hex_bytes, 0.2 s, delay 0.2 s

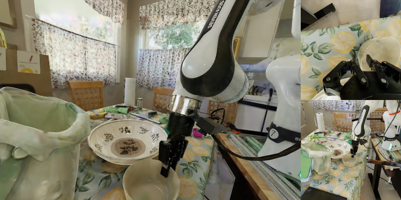R 77 270 308, -17 96 -21, -64 -27 -72, 38. Camera 326, 2 20 98, 100 -8 0

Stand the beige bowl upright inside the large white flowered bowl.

7FC80280A7F67EF7FAFFD
